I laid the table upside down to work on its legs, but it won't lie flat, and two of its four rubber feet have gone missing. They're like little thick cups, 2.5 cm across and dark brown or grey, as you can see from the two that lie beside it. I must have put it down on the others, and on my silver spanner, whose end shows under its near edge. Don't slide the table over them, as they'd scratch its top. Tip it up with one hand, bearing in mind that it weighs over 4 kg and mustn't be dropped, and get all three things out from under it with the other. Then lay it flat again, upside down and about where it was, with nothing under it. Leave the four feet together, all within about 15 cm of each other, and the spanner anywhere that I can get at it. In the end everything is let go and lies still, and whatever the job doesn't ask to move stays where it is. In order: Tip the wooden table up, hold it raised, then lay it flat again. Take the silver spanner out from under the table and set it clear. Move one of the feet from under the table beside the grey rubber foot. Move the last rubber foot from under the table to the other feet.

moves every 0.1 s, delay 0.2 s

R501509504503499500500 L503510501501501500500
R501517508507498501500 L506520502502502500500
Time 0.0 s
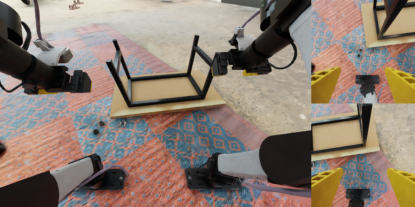C548 R568563342501588547600498502094 L435563320502590544600497502094

R501524509511497501492 L510529502504502500486
R500523508514496502492 L512533502506503500486
R499523508515495502500 L513536501506502500493
R497515504510495503500 L509524500503501500500
R497516504509495503494 L509525500503501500489
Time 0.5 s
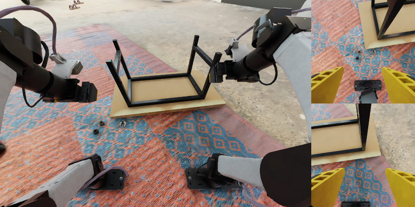C548 R570575348500581559600498503087 L438577322503587549600497498081

R498517509513495502494 L509528504505502501489
R499523510514494502500 L512536502505502500495
R497517505510495502500 L509526500504501500500
R497517506510495503495 L508526501504501500490
R497516510514494502495 L509529504505501500490
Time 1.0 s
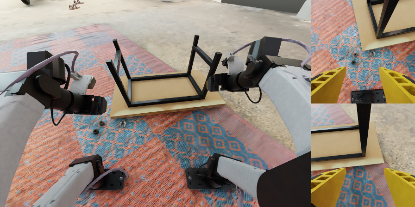C548 R571586352496573569600500507081 L443590323506585552600498493070

R498522510515494503500 L511537503505502500495
R496517505510495503500 L508527500503501500500
R495517506509495503495 L508527500503501500489
R497516511513495502495 L509529505505501501490
R498523511513495503500 L510535503505502501495
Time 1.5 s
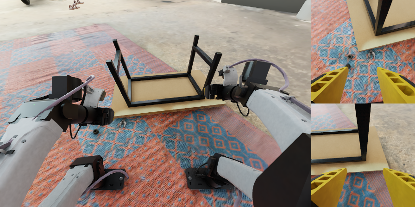C548 R571595356492560580599500511074 L446603324507581558599499489055

R497524505507496504500 L506526501
R495523506507496505500 L504517500502499500495
R496517510510497504500 L503511503503499500495
R496520509508497505500 L503510502503500500500
R496520505505498506500 L502509502
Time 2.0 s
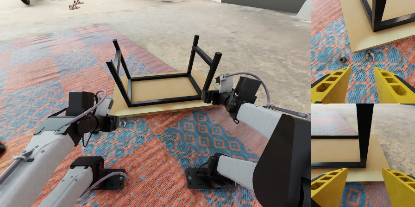C548 R571603362488543590599497515072 L450615325509579561599499486046

R497514504504498505500 L502506502
R497510504504499504500 L501502502
R498508504504499504500
R498508504504499504500 L500498502
R497508504503499504500 L500498502
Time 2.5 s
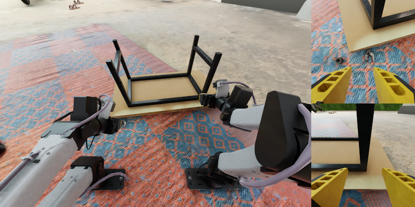C548 R571609365486536592599498515072 L451618325510579561599499486046

R496508504503499504500 L500498502
R496507503503499503500
R497505502502499503500
R497503500
R497499500
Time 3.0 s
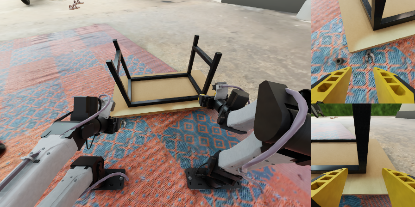C548 R571613366486531594599499515072 L451618326509578562599499486046

R497498500
R497498501
R497498501
R498499500
R498499500
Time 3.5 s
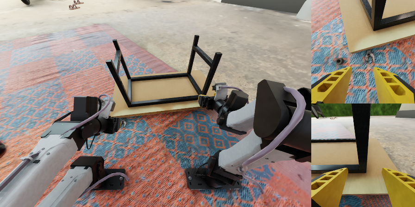C548 R571613366486530594599500515072 L451618326509578562599499486046

hold
hold
hold
R499502508503500500500
R498505517505500500500
R496510521503500502488
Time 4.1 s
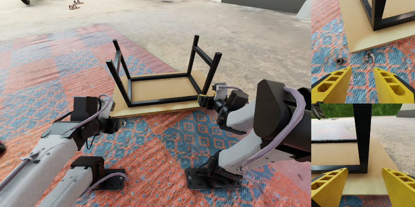C548 R571611367485527595599500516072 L451618326509578562599499486046

R498508521503501502488
R502498523505502500494
R504495521504503500500
R504495519503503499481
R505494518503503499481
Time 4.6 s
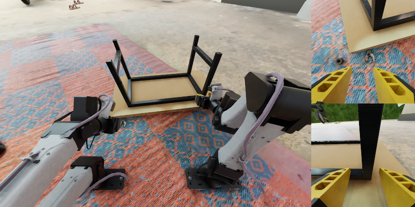C548 R568617372482525595598502518060 L451618326509578562599499486046

R505493518503503499491
R505493517503503499500
R504493517503502498500
R504494515503502498500
R505493513503503498500
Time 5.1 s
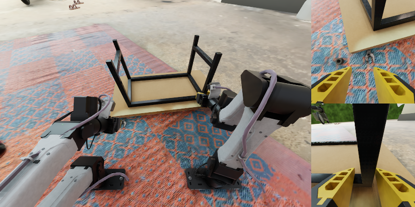C548 R567618376482524595598503518042 L451618326509578562599499486046

R505493510503503498500
R505492509503503498500
R505492509502502499500
R505493509502502499500
R504494507
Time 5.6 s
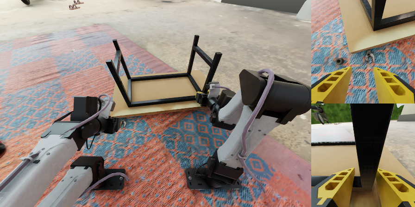C548 R567617377482523596598502518042 L451618326509578562599499486046

R502498504
R501500502
hold
hold
hold
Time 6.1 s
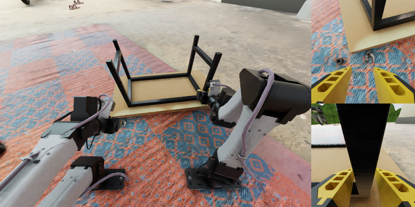C548 R568616379484522596599501516042 L451618326509578562599499486046

hold
R500500500500500500460
R500500500500500500460
R501500500500501500479
R501500499500501500479
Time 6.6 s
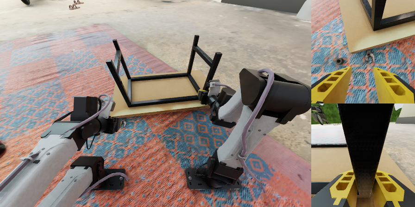C548 R568616379484522596599500517021 L451618326509578562599499486046

R501500500500501500479
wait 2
R501496501497500500490
R501492502495500500490
R500485504493501499490
R500481505494501500490
R500476506494501500490
R500476506493501499490
